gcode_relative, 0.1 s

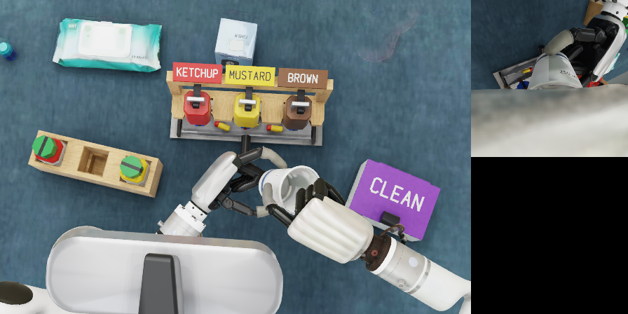R 319 -70 235, 44 40 -80, 6 88 47, 87, tips -23 77 137, -30 156 144, -32 81 87, -42 81 67, -56 83 55. L 333 -39 186, -15 -97 17, 98 -12 17, 56, tips -2 87 129, 12 139 147, 18 80 84, 35 78 77, 50 82 63. Camera 205 21 1124, 18 1 -98, 5 -100 0

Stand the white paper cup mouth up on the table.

T1 G91 G1 X0.9 Y0.4 Z-0.6 A0.0 B0.0 C0.0 S89.9
T2 G91 G1 X0.0 Y0.0 Z0.0 A0.0 B0.0 C0.0 S54.1
